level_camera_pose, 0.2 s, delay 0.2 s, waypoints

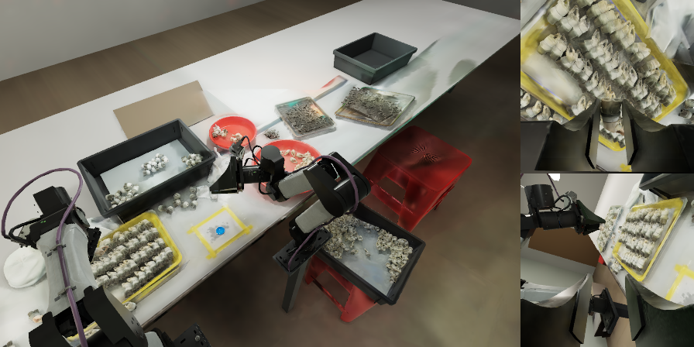R -141 650 500, -99 -3 -12, -8 90 42, 39. L -461 679 310, -51 85 16, 4 -16 99, 25. Camera 837, 0 76 65, 100 0 0
R465662375401497488492590542039 L385670328449585516504484599025

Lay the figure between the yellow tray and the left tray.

R466666375400501490497593537040 L378670316451584523523487597000
